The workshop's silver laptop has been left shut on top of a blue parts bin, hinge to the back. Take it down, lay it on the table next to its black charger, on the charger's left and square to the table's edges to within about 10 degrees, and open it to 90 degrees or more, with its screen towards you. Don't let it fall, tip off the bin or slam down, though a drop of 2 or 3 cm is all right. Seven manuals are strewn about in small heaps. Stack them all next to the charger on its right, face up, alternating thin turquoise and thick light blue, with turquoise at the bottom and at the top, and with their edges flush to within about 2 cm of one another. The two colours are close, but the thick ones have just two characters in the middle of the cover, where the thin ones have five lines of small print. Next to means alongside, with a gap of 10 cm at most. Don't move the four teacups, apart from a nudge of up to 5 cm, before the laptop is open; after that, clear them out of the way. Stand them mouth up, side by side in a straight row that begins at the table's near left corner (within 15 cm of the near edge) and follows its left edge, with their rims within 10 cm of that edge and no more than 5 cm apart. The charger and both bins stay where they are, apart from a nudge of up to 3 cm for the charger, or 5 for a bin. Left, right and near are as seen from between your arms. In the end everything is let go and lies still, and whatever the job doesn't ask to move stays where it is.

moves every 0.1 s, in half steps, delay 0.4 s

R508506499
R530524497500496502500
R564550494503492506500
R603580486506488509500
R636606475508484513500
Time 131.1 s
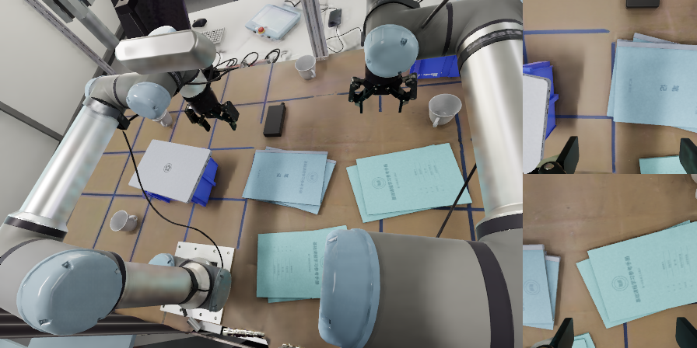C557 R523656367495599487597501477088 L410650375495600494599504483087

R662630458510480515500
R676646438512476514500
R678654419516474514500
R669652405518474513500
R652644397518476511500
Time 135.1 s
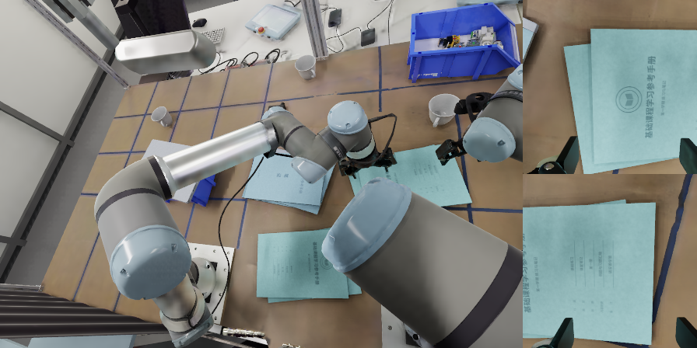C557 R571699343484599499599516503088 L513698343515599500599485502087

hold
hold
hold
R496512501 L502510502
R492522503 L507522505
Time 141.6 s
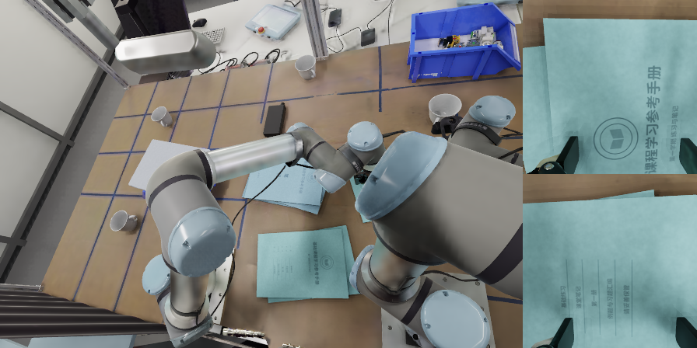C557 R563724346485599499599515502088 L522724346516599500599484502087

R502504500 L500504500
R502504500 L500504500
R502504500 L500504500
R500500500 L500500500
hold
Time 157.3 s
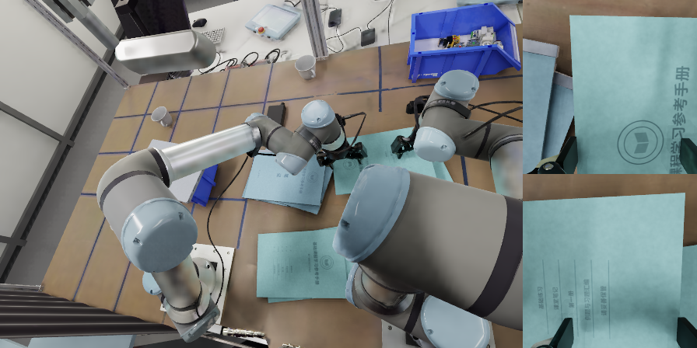C557 R547711359485599500599515497088 L496712361515599500599485497088

R459502533 L471496535500504498500
R459502533500502502500 L471496535
R464502530 L475496532
R466502532500504502500 L477498534
R469502533 L481498535
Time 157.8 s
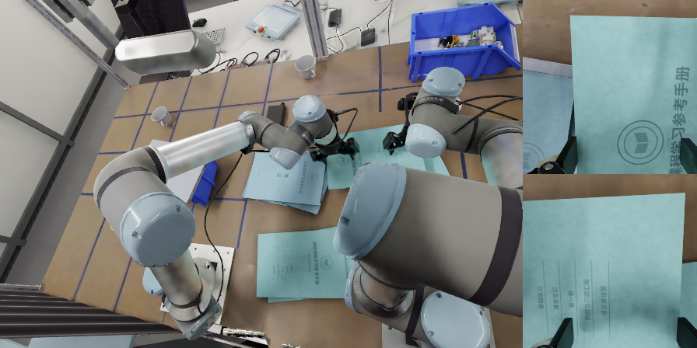C557 R542711364485599501599515496088 L491712366515599500599485496088

R469502535 L482498539500504498500
R472502539 L482498541
R472502539 L485500545
R472502541500502502500 L485502545
R472502541 L485502545
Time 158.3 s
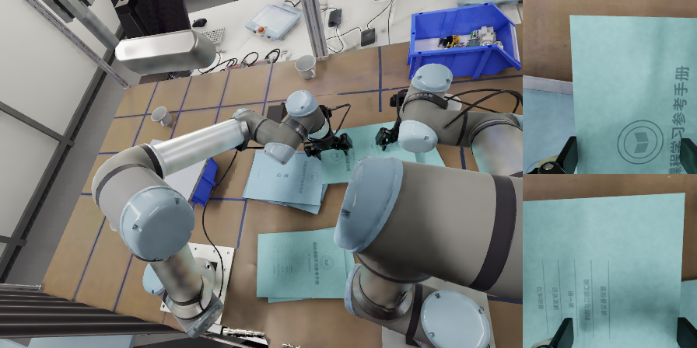C557 R537711368485599501599515494088 L487712371516599499599484495088

R474502539 L484502543500502498500
R474504539498504502500 L484502543
R474504539 L486500543500504500500
R474504539 L486500543
R474504541 L487500545
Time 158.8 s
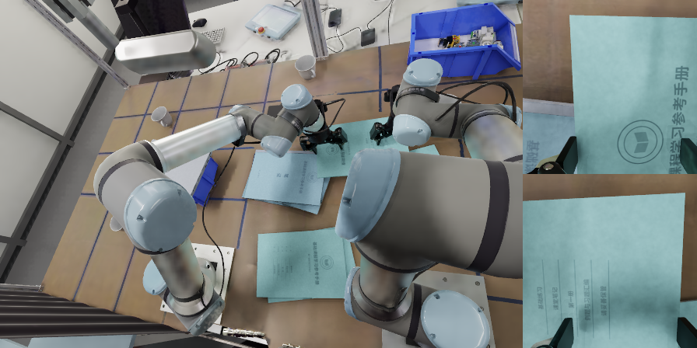C557 R534711374485599501599515493088 L484712378516599499599484493088

R472502541500502502500 L485502545500504498500
R472502541 L485502547
R472502541500502502500 L485502547
R474502539 L486502543
R474504539500504502500 L486502543500504498500
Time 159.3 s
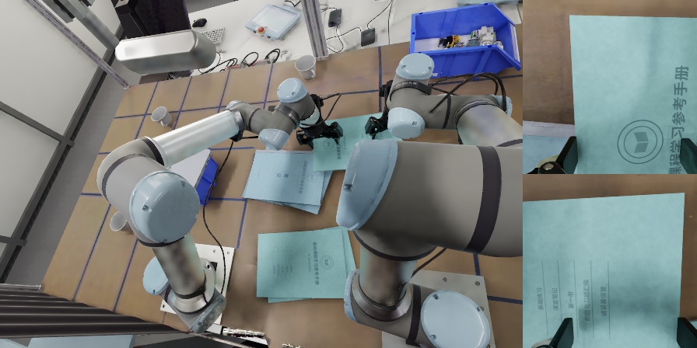C557 R532712380485599501599515492088 L481712385516599499598484492088

R474504539 L486502543
R474504541 L487502545
R474502541 L487502545
R474502541 L487502545500504500500
R472502541500502500500 L487502545
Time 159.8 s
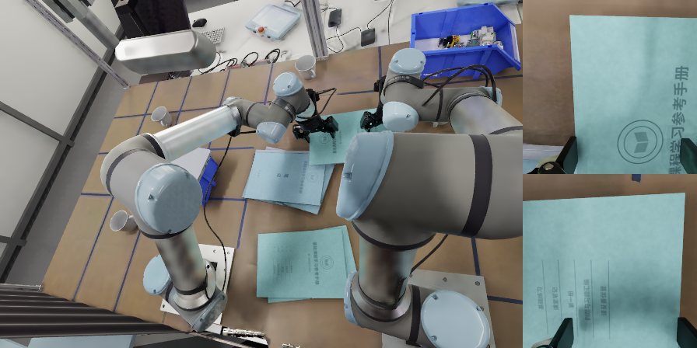C557 R529712386485599501598515491088 L478713391516599499598484491088

R472502541 L487502545
R474502539500504500500 L487502545
R474504539 L487502545
R474504539 L487500545500504498500
R474504541 L487500545
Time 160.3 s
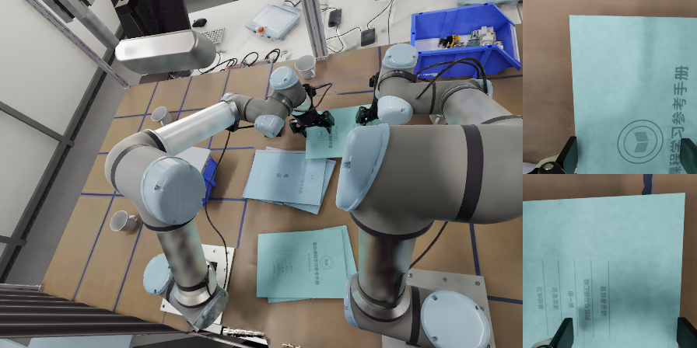C557 R526713393485599502598515489088 L476713398516599499598484489088

R472504541498502502500 L487500545
R472502541 L487502545
R472502541 L487502545
R472502541500504502500 L487502545500504498500
R474502539 L488502542
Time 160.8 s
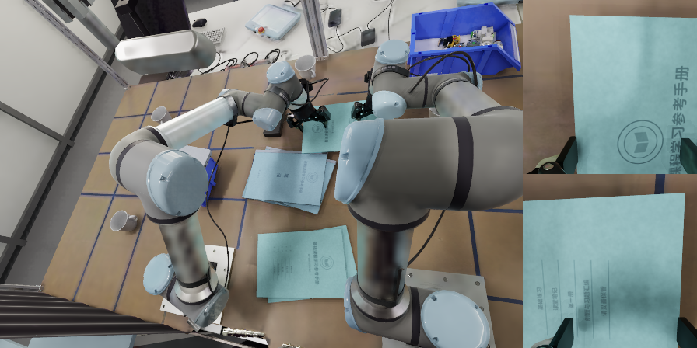C557 R523713399486599502598515488088 L473714405516599499598484488088

R474504539 L488502542
R474504539 L488504542
R472504541 L486504543
R472504541500502502500 L487504545500504500500
R472504541 L487504545
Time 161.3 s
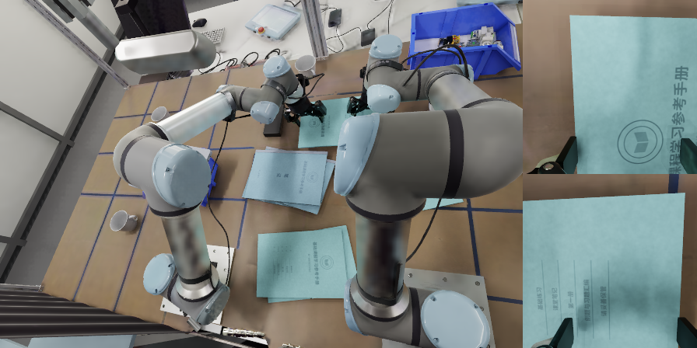C557 R521714405485599502598515486088 L470714412516599498598484486088

R472504541 L487504545
R473504535 L488504538
R475508532498502502500 L489508534
R476512528 L491512532
R478516526 L492516528500502498500
